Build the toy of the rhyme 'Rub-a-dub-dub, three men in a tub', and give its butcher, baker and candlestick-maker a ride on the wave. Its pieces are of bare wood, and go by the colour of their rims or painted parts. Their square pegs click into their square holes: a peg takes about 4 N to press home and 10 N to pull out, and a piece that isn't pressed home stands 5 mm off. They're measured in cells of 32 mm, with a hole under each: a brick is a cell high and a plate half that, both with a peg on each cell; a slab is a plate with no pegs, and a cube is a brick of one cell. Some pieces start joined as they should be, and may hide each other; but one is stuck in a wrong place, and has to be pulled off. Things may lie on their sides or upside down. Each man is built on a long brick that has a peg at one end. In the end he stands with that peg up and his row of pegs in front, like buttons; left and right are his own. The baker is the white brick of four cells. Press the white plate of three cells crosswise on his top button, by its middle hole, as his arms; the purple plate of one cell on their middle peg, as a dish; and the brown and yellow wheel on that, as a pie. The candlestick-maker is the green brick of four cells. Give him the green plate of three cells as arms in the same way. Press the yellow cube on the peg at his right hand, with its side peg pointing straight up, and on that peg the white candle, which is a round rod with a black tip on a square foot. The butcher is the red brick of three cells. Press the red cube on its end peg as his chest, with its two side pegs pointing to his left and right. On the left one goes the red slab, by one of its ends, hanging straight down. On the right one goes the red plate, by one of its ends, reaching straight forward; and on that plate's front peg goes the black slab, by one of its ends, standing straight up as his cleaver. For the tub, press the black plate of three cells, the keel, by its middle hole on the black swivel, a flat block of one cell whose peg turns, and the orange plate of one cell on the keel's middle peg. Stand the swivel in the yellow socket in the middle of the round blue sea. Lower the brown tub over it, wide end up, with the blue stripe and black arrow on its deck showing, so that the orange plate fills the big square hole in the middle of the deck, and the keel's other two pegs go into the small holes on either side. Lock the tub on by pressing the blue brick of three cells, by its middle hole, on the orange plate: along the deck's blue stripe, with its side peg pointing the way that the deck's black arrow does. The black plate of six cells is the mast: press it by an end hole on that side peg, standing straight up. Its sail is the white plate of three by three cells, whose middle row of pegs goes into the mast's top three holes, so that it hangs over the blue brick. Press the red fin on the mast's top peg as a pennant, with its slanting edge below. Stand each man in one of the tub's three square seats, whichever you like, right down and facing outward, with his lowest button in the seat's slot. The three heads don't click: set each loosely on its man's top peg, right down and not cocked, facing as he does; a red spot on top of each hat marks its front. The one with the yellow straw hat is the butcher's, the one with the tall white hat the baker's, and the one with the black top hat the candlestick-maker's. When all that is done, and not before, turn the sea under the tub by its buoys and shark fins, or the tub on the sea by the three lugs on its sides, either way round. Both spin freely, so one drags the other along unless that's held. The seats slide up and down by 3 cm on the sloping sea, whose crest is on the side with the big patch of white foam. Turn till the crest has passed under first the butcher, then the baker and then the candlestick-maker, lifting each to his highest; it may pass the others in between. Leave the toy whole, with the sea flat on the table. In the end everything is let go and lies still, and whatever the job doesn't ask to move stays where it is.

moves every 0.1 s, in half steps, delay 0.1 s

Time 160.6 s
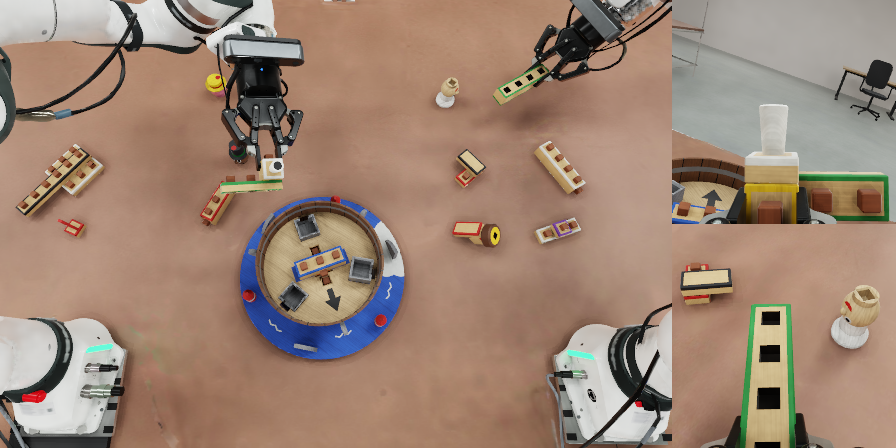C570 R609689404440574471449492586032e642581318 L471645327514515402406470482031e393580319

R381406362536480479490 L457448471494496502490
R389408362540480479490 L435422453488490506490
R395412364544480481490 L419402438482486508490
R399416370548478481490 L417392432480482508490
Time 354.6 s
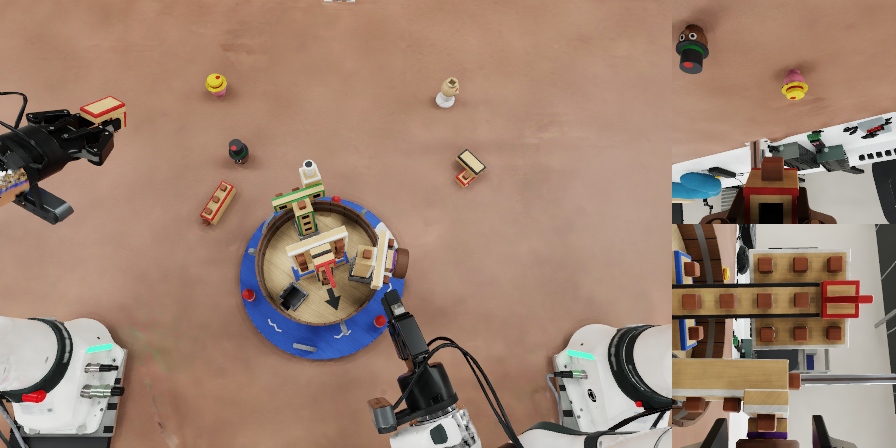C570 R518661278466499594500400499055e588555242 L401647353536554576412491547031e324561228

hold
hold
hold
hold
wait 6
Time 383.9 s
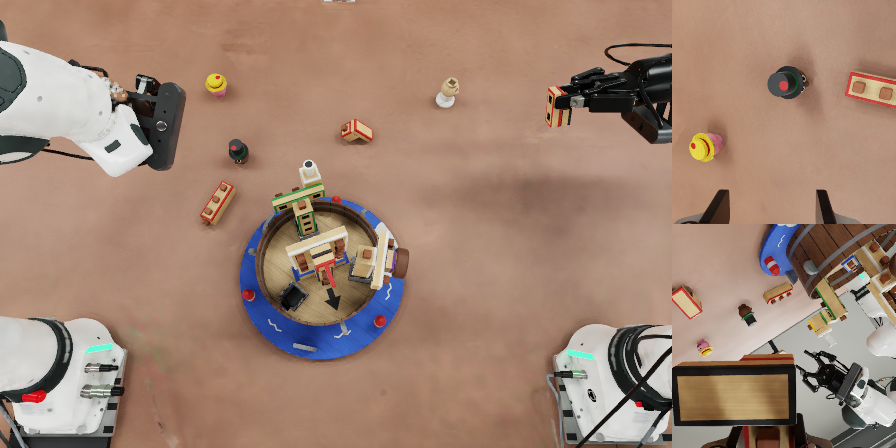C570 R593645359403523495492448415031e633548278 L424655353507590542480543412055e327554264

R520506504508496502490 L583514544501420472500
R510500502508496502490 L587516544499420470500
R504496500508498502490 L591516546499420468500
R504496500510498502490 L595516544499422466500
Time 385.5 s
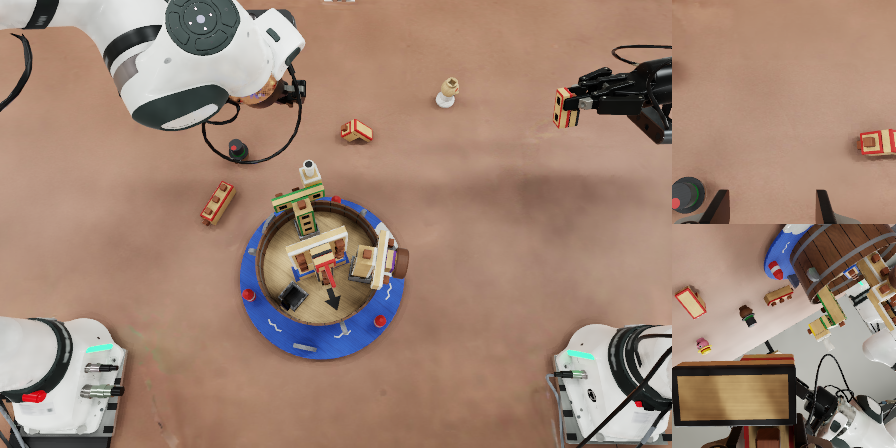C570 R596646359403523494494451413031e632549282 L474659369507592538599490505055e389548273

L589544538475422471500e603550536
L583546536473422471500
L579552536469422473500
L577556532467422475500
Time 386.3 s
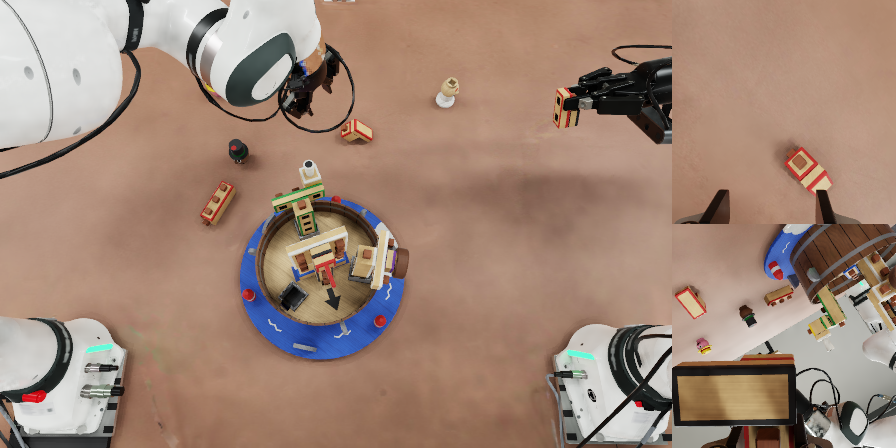C570 R596646359403523494494451413031e632549282 L491670376514597520562476574055e408560282

L577582530462426479500
L579584530460428479500
L577586528462436483500
L573584525464444485500
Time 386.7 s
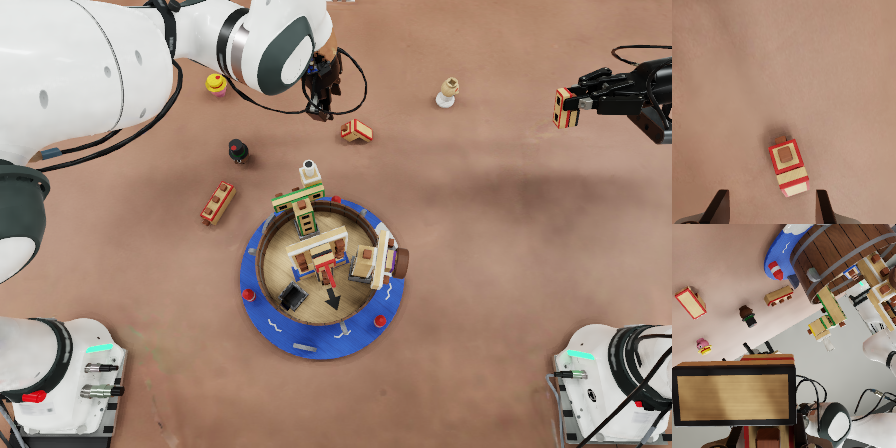C570 R596646359403523494494451413031e632549282 L498679380519598509526486596055e416569289

L566582517474460489500
L560582511480472490500
L552568503486484494500
L544556497490492496500
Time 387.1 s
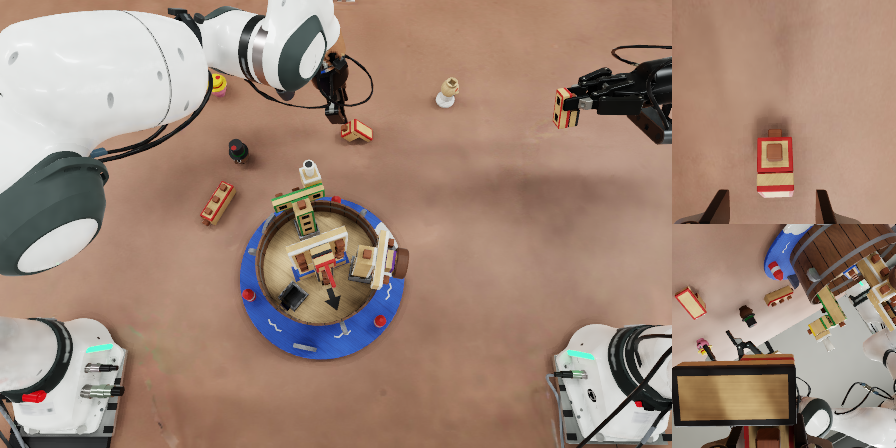C570 R596646359403523494494451413031e632549282 L504689383523597502504497600055e421578295

L536538495494498496500
L530524493494500496500
L524516494496500496500
L522514494496500496500
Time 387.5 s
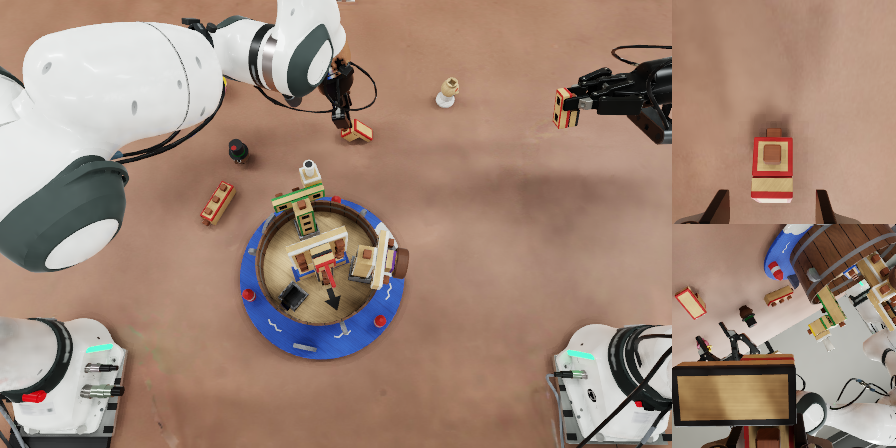C570 R596646359403523494494451413031e632549282 L506693384523597501502498600055e423582297

L520516494496500496500
L520516494494500496500
L518516494
L514514496
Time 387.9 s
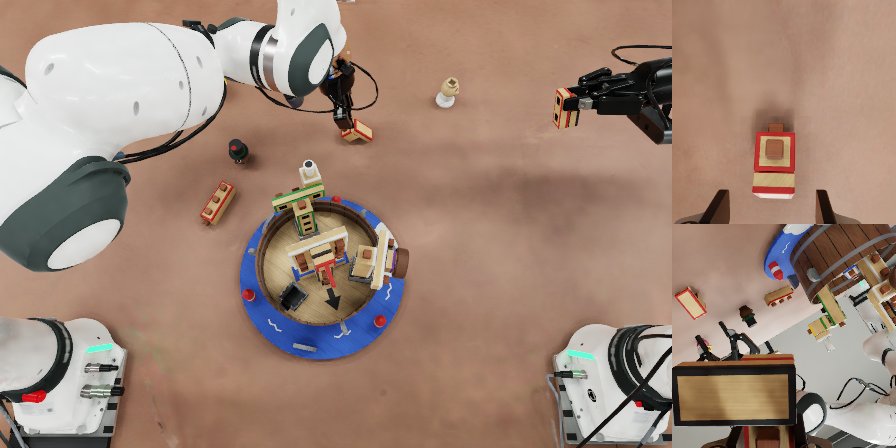C570 R596646359403523494494451413031e632549282 L507694383524597500500500600055e423583297

L508508500
hold
hold
L496496500
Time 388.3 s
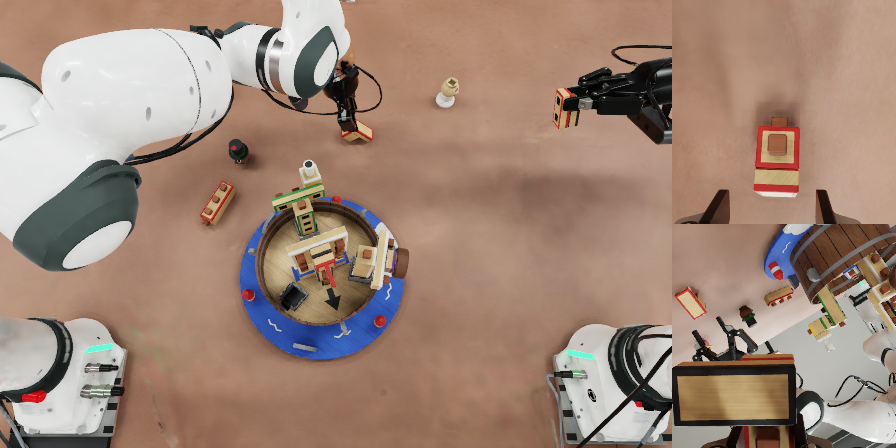C570 R596646359403523494494451413031e632549282 L509696383525597499501501600055e424585298

L494496500
L496498498
L496498496
L496498496
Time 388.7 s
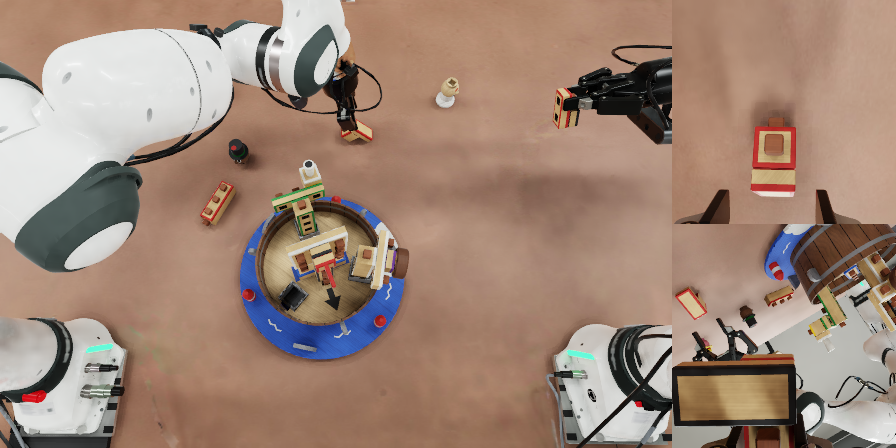C570 R596646359403523494494451413031e632549282 L509695383525597499502501600055e425585298

L498498496
L496498496
L496498496
L500508498
L502518498500502500500
L506534498
L510544498
L514550500
L516542504
L520536510
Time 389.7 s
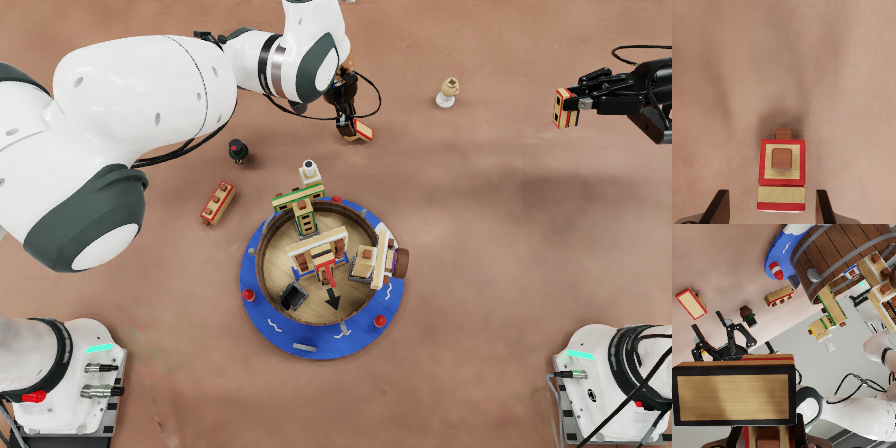C570 R596646359403523494494451413031e632549282 L509700382523597497503502600055e425587298

L522528514504500496500
L522526516506500496500
L522526516506500496500
L522526514504500496500
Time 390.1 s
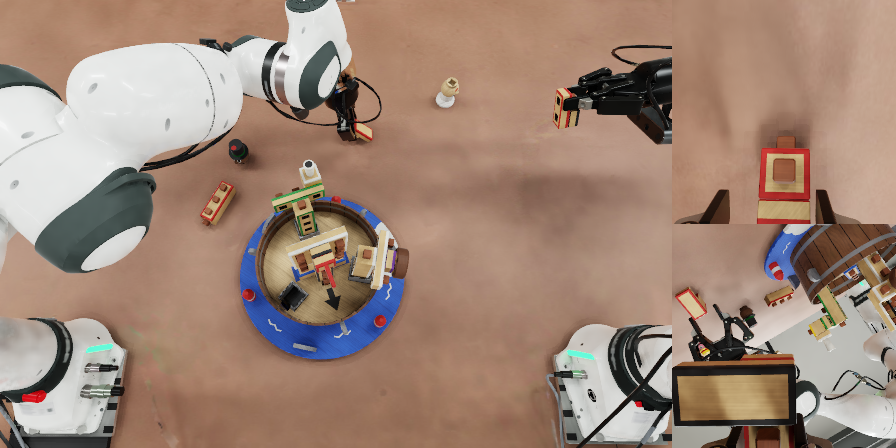C570 R596646359403523494494451413031e632549282 L509704381523597497503502600055e427589298

L522528514
L520522514
L518518516504500496500
L518512516504500494500
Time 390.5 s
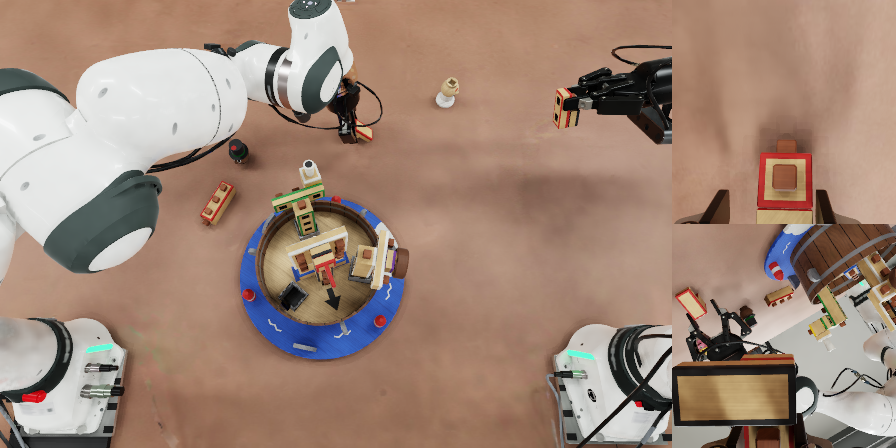C570 R596646359403523494494451413031e632549282 L510706381523597497503502600055e427591299

L516508516504498494500
L516508516504498496500
L514508514
L512508512
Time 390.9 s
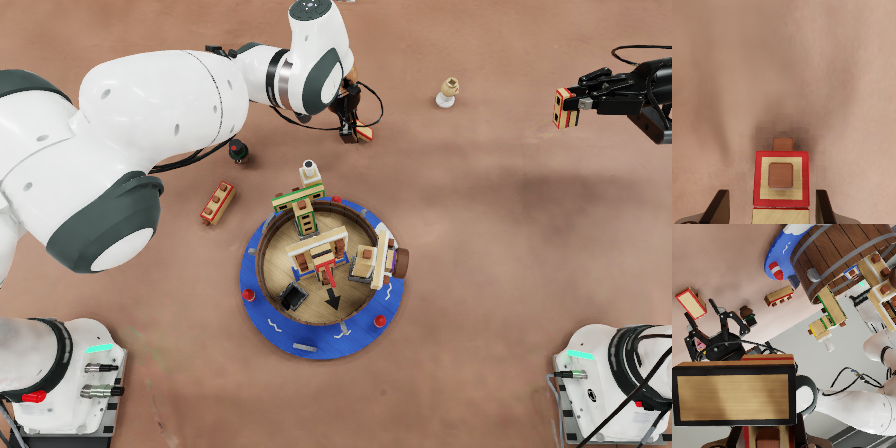C570 R596646359403523494494451413031e632549282 L511706382524597498503501600055e427591299

L508506510
L504504508
L502500504
hold
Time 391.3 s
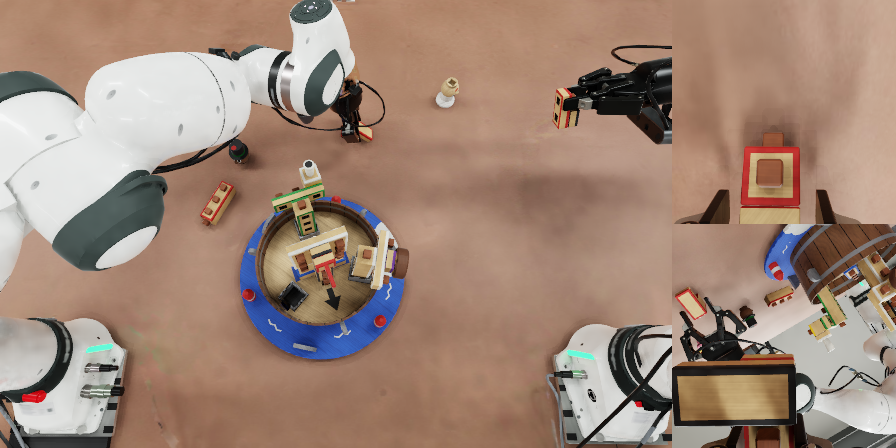C570 R596646359403523494494451413031e632549282 L512708383525597499503500600055e428593300

hold
hold
L496500498
L496500498
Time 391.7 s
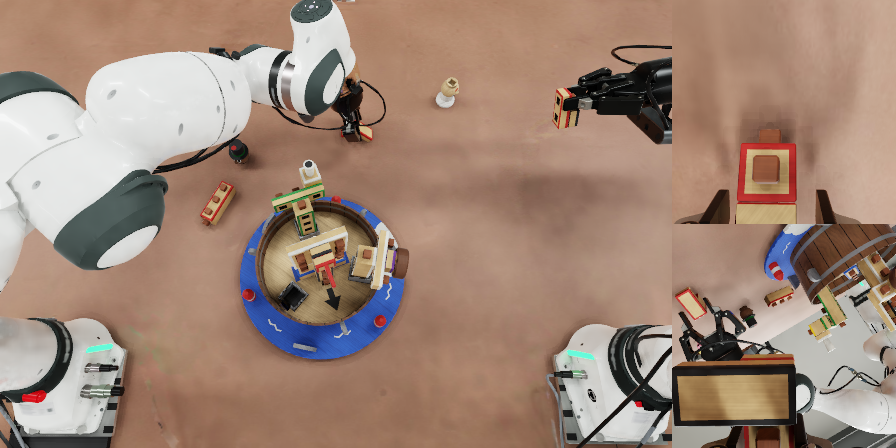C570 R596646359403523494494451413031e632549282 L512707383526597499503500600055e428593300

L496500498
L496500498
L496500498
L496500498
R492498502 L496500498500500500460
R484498502500500502490 L496500498500500500460
R460498503504496506490 L496500498500500500460
R440498501508494510490 L496500498500500500462
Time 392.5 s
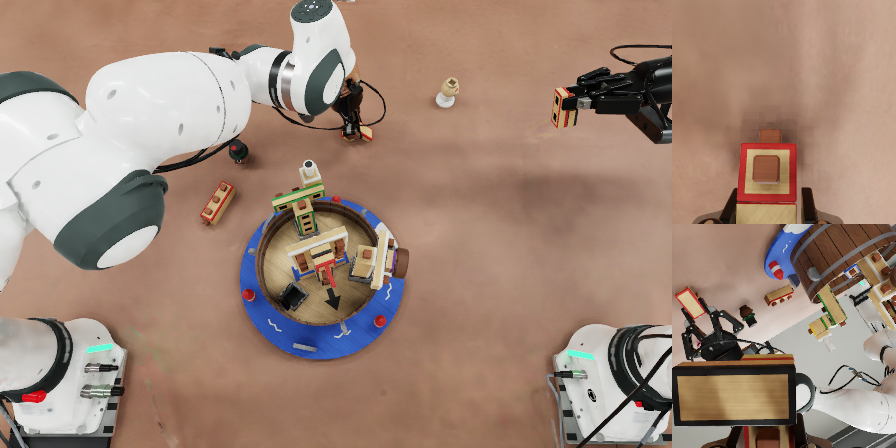C570 R595646359403523494494451413031e632549282 L512707383526597499503500600035e428593300

R408498500514488518490 L496500498500500500468
R388502498521482526490 L496500498500500500468
R368508497529474535490 L496490498500500500468
R358510497533470541490 L496482498
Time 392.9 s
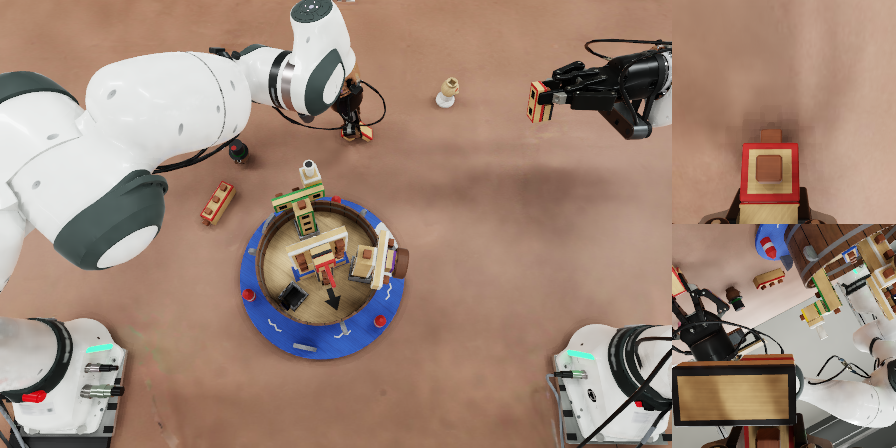C570 R582643360402515491502456410031e628550284 L512707383526597499503500600032e428593300

R356514503537466545490 L496456498
R356514509539464547490 L496432498
R360514511539466547490 L494408488504510494490
R364512513539466545490 L490396476508518486490
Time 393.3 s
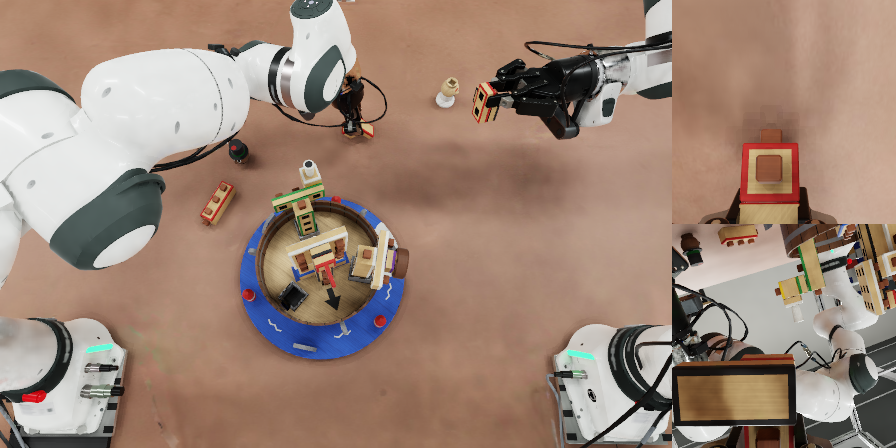C570 R558643359403496477523474406031e620558296 L513704384526596500503499600032e427591299

R380510510533472541490 L485396460514532476490
R392506510529476535490 L483402448519542466490
R416504510523482528490 L483412440519546460490
R432502509518486524490 L479422440519546458490
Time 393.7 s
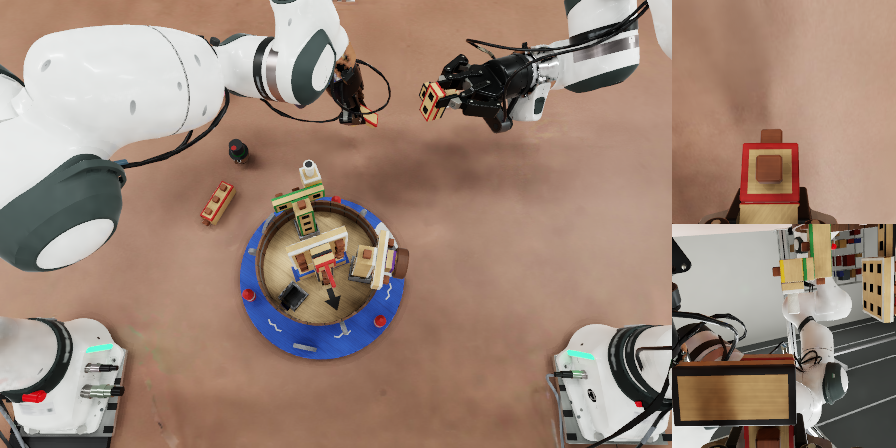C570 R538643360409483463539493408031e612568307 L514690382537593504516490598032e421580297

R458502509514490518490 L479428446519544460490
R474502507512494514490 L481432452521542460490
R492504504508496510490 L485434458521540460490
R502502502506498510490 L487436462523540460490
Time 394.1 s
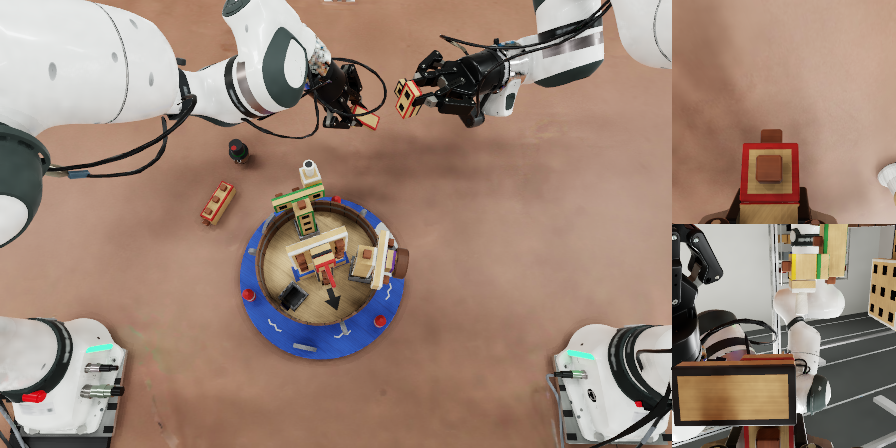C570 R529643361412480457544500410031e608573310 L513682375555583502534476591032e411570297

R506502502504498508490 L487436466523540460490
R508504500504500508490 L489436468525540459490
R508504500504500508490 L491432464525544455490
R508504500504500508490 L493426460527548453490
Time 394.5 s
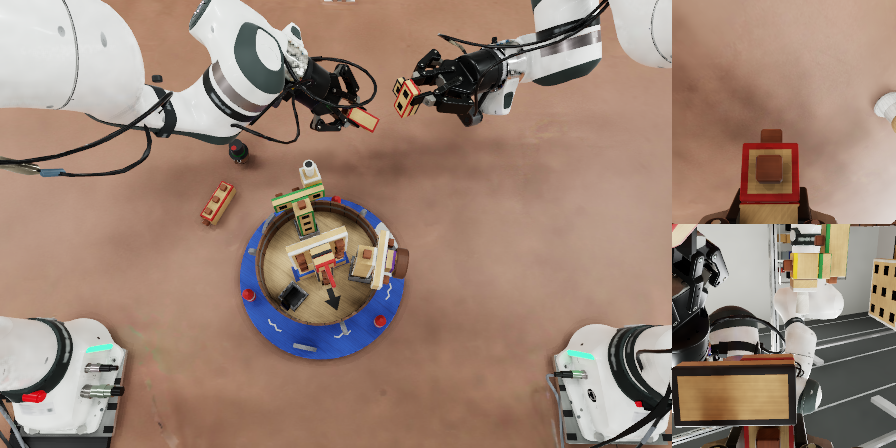C570 R529643361412480457544501410031e608574311 L511675370570572497545459579032e403565298

R508506502504500506490 L493420458529552447490
R506506504 L493414458531554443490
R506502504 L493410458531554439490
R504500504 L495408458533554439490
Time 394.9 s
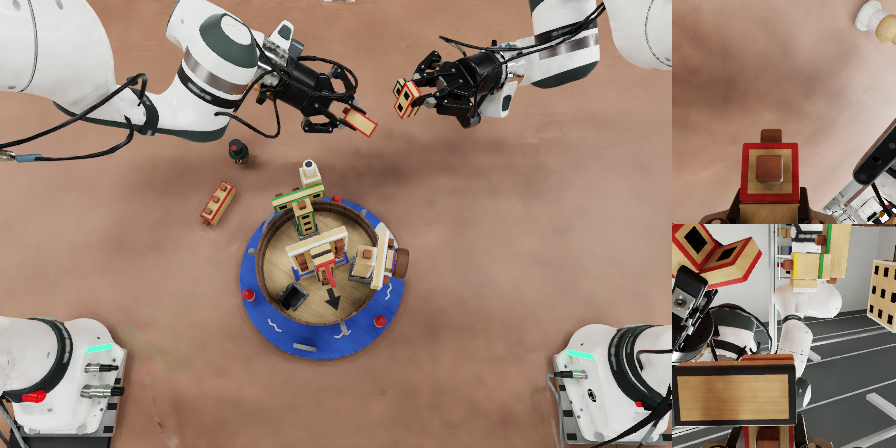C570 R530644361413478457544503410031e608575311 L510667364582555484553439559032e397563300

L497404460533554437490
L501402460533552437490e465508531
L503400462533550437490
L507404466531548439490
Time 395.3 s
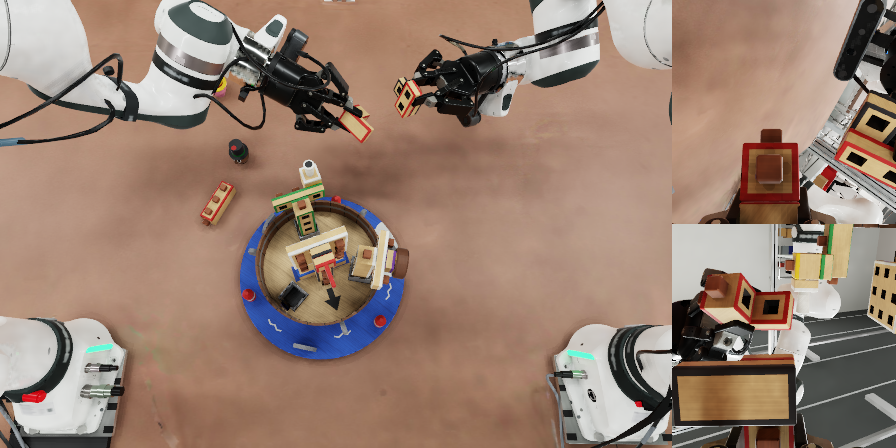C570 R530644362413478456544504410031e607575312 L508656356587535465546418534031e392562303

L507414472529544447490
L512424480525538453490
L518436488521530462490
L524444494517524468490
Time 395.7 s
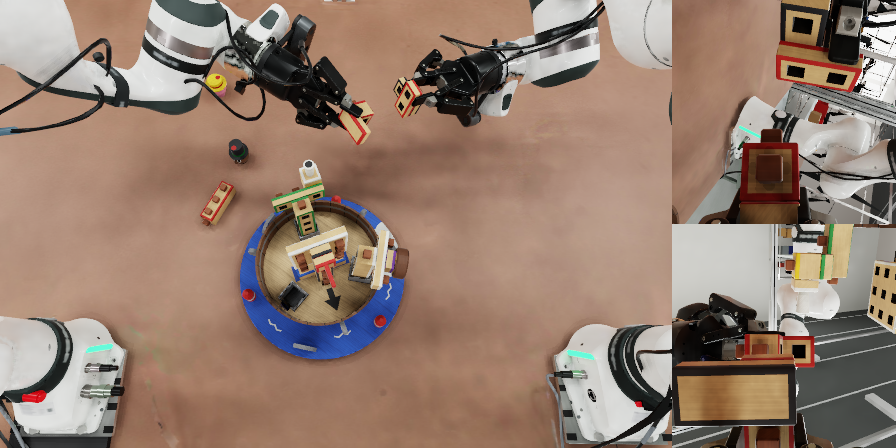C570 R530644362413478456544504410031e607575312 L508645349584520450532407516031e389563305

L534460509514516476490
L542474521510512482490
L549488531508508486490
L553496535506506486490
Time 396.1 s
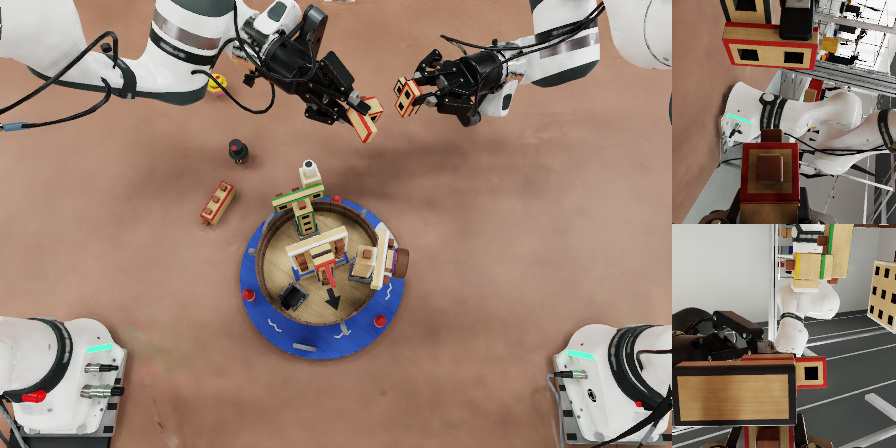C570 R530644362413478456544504410031e607575312 L511640347581517444526404509031e390565307

L551500535504504488490
L545500533502502490490
L535498527502502492490
L524494524502502494490
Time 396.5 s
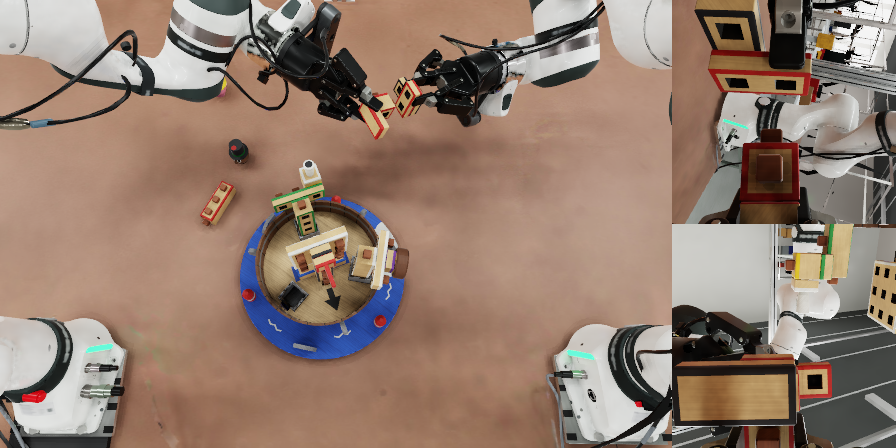C570 R530644362413478456544504410031e607575312 L516641349581515443524403508031e392569310

L518490520502502494490
L514488518502500494490
L512486516502500494490
L512488516
